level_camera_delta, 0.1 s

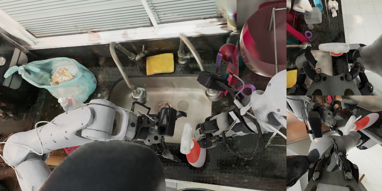R -75 603 121, -80 59 -10, 58 81 8, 0. L -127 718 143, 81 58 -13, -17 1 -99, 118. Camera 978, -31 88 36, 94 33 0

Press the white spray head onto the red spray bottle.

R500500500 L500502499500500500501
